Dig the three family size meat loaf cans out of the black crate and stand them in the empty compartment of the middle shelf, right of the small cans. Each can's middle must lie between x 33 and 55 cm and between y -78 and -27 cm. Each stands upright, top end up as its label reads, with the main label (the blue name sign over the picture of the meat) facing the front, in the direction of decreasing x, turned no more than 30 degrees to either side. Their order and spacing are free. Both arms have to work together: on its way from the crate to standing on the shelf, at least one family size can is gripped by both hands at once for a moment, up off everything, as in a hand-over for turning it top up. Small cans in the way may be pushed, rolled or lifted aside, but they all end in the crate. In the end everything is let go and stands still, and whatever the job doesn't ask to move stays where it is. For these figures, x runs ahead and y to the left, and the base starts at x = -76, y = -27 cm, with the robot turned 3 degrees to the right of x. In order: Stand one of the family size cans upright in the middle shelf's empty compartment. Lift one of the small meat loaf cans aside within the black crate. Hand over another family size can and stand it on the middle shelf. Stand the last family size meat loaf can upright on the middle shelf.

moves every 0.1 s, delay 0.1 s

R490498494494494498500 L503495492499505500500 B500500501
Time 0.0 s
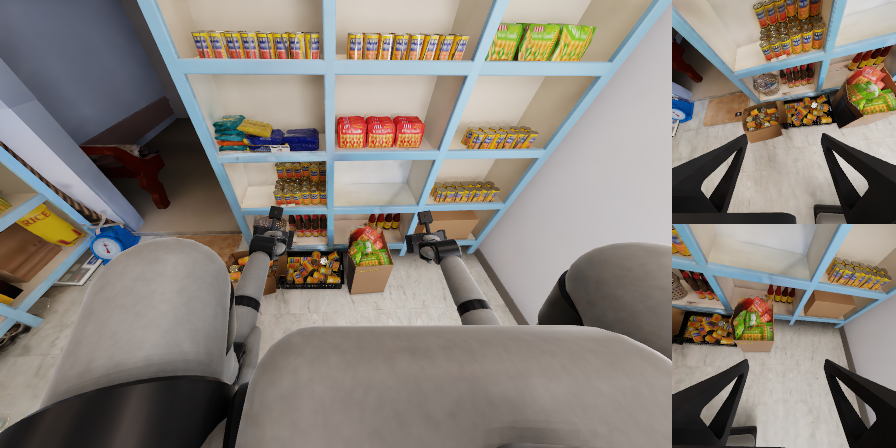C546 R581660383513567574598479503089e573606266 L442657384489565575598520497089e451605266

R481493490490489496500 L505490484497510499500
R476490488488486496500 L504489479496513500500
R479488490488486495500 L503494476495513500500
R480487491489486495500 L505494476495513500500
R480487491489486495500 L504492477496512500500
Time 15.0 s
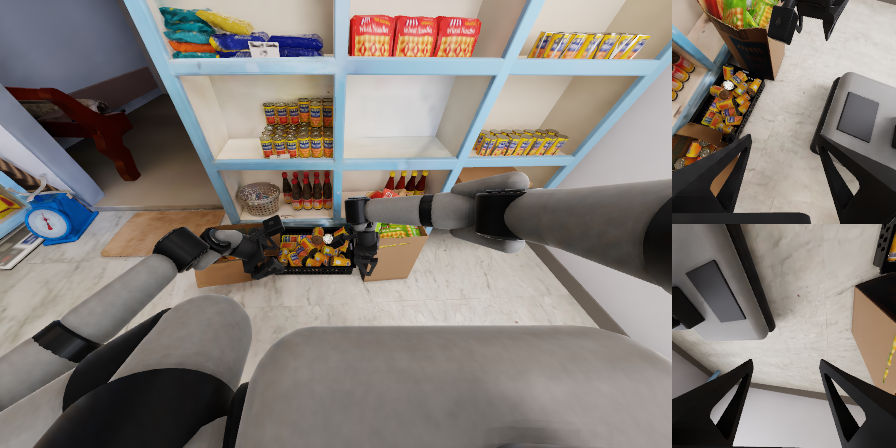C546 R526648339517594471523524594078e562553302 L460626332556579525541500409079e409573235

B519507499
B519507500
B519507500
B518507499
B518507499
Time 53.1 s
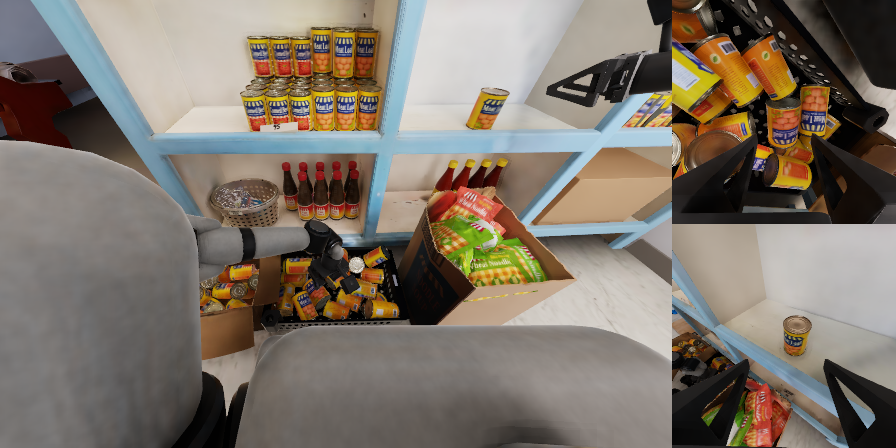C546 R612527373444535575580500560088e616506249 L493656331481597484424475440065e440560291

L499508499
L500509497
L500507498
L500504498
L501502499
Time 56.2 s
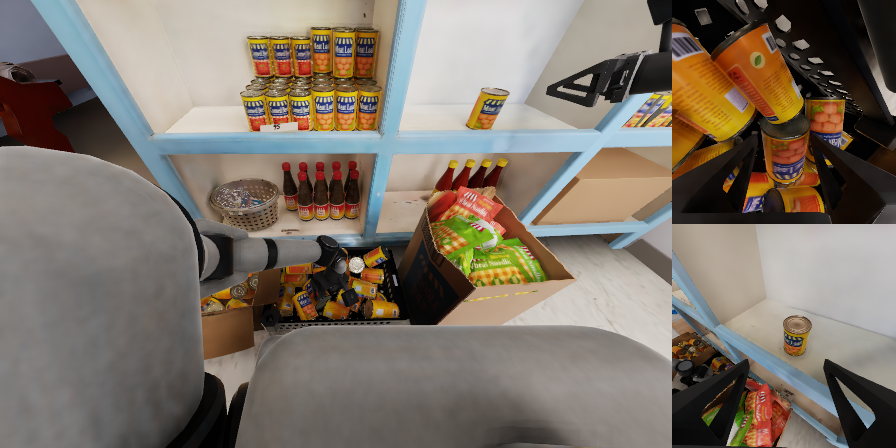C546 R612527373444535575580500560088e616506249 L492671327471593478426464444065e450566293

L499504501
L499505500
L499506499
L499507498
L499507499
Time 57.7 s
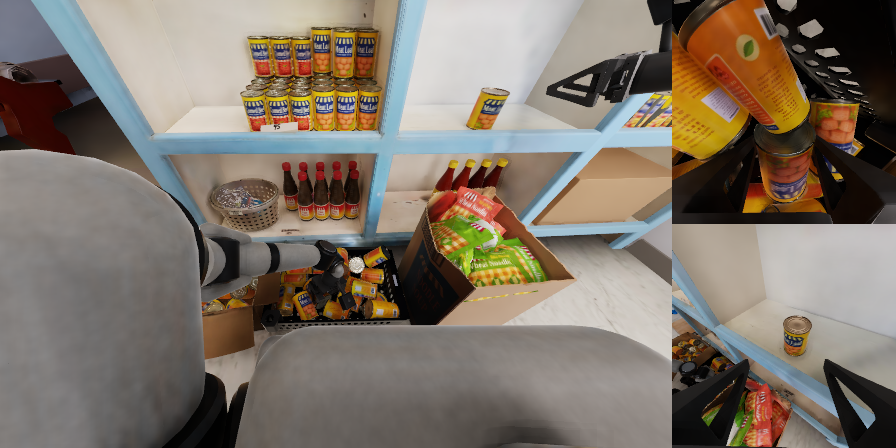C546 R612527373444535575580500560088e616506249 L490676328471593479426464443064e452567293

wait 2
R493505497498501501500 L501486501
R487509494497501502500 L503471502
R484511492496502503500 L505461504
R495506494498503502500 L501472505
R494505494498503502500 L499473504
R491507493498503502500 L498468502
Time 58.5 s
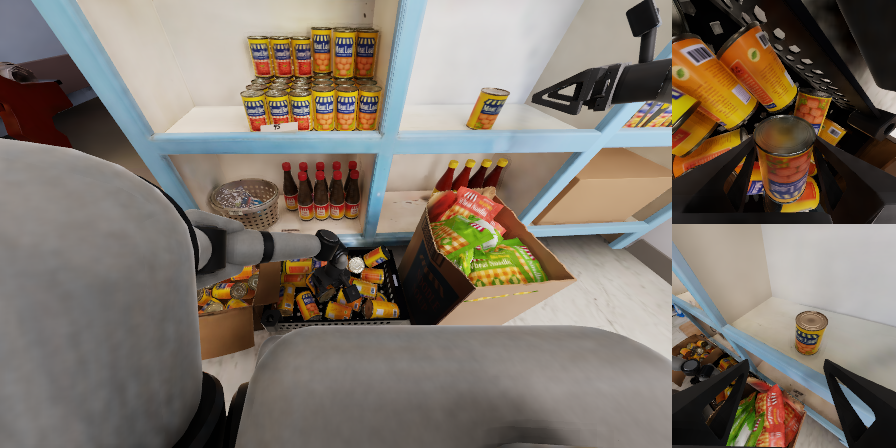C546 R606531371443536574580505559088e616505247 L493664328473594479425465444064e448561294

R486510492497503503500 L501460505
R493506495498503502500 L500471508
R494505494498502501500 L499472506e498476505
R491507493497503502500 L500467504e498471505
R487511492496503503500 L503459509
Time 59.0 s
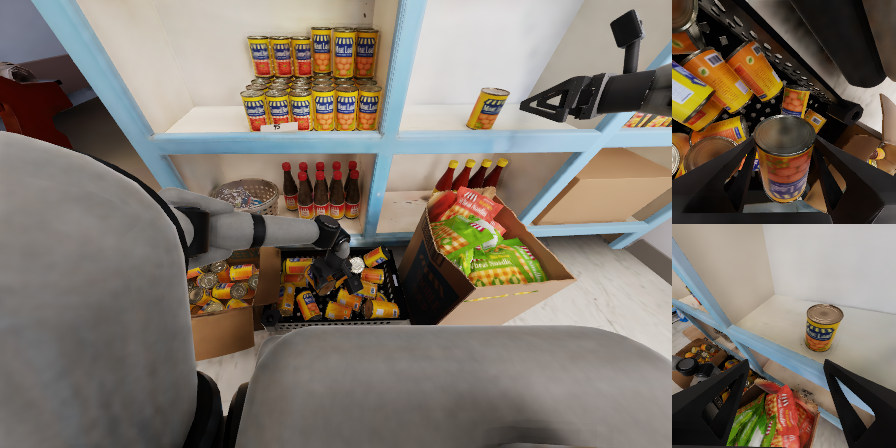C546 R599534368443536574581511557088e615504245 L493651328472593477425464445064e445552295

R492507494497502502500 L502470509
R490508493497503502500 L500472507503503502490
R485511491496504503500 L499468507505506504490e503469503
R486511492496502503500 L501472508505506503490e506470504
R487510492496503503500 L504472514508509504490
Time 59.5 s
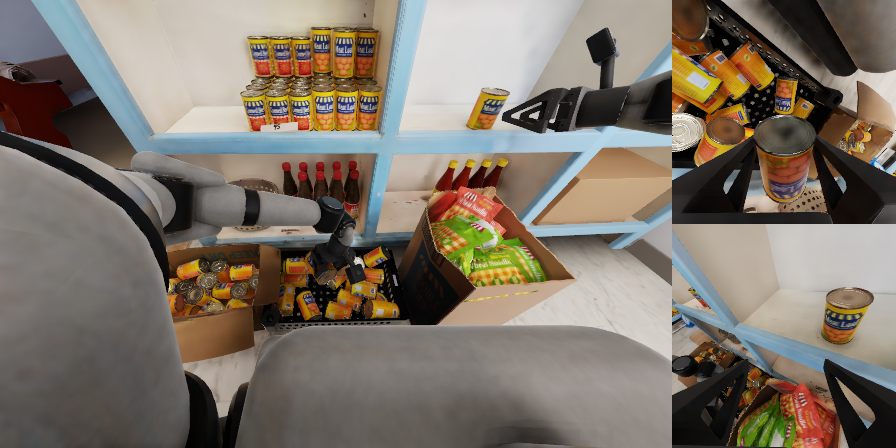C546 R591539365443538573582518554088e615503242 L493636330468593483423463447064e444540296

R484512490496505503500 L505471512509513505490
R476517487494503504500 L506468511510516506490
R477515489495503504500 L504467513511516507490
R479512490495504504500 L503467515511516507490e512465499
R477514490495504504500 L504468514511516507490e513464497
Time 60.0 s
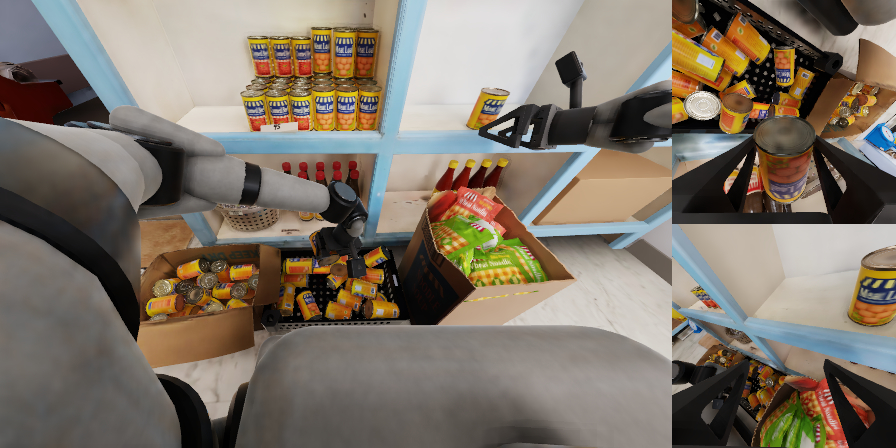C546 R580546360444540572583528548088e614503240 L495623336458591506415464461064e447528296

R477513491495504505500 L506466516512516506490
R477512491495504507500 L508466515512517505490
R477511493495504508500 L506468514511516506490
R475512493495504507500 L504469513511516506490e509471491
R474512493495504508500 L504470514511516506490e510471490
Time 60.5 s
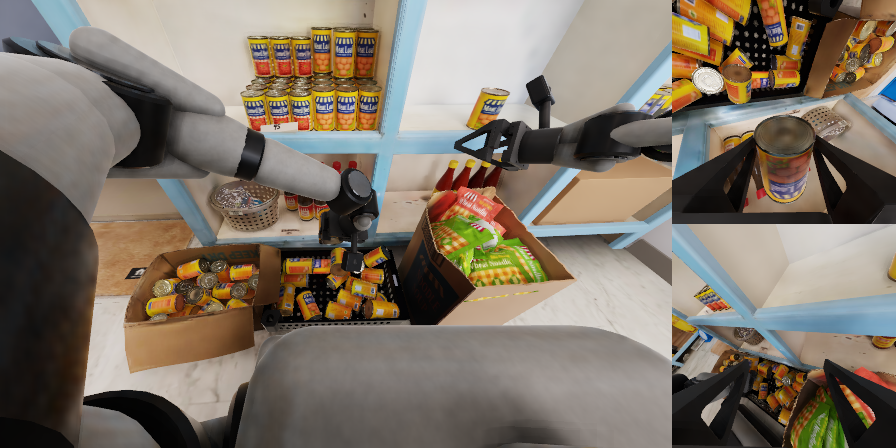C546 R568553355444541572582542540088e615504240 L497609342455582535411460479064e451514294

R473512493495504509500 L507469514511516506490
R474513494495504509500 L509472513512515507490
R474514493494504509500 L506478510512515509490
R473514493494504509500 L506482507511515510490
R473513494494503508500 L507482507511514509490
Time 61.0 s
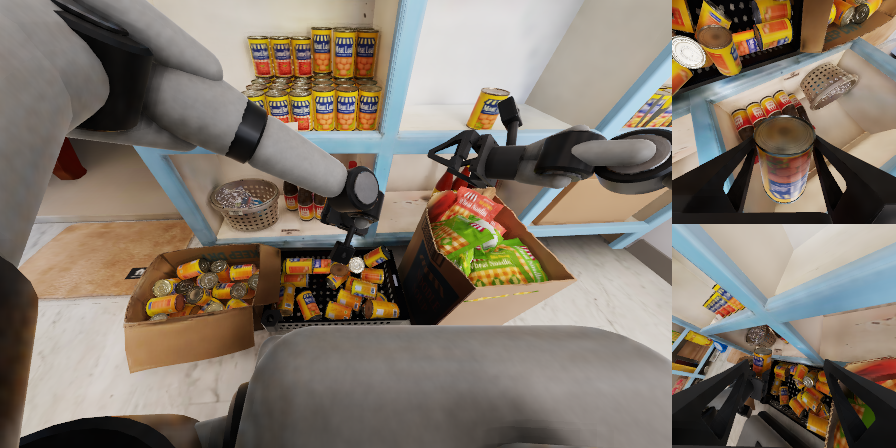C546 R555558352442539572576557531088e615506244 L499598348458567561414450495064e455504291

R472513494494503508500 L508481509511514509490
R473513494494504509500 L507482508511514509490
R472514493493504509500 L508483508511514509490
R472514493493504509500 L508483507511514509490
R474512493494503508500 L508484507511513508490
